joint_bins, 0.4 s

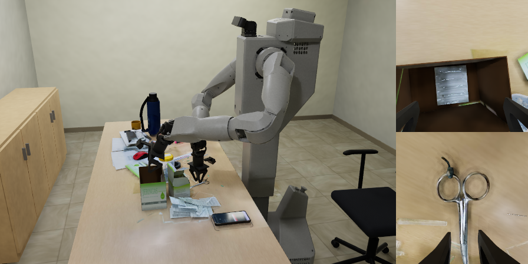R joints -46 -13 93 88 54 40 73, 369 144 30, -1 0 -100, -52 86 0, 28. L joints 41 60 -61 -100 112 35 -40, 613 264 190, 45 -18 -88, -2 -98 20, 88. Camera 574 1788 904, -12 -93 -34, -99 12 0

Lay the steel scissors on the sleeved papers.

130 129 129 124 133 128 123 81 128 128 128 128 128 128 128 255
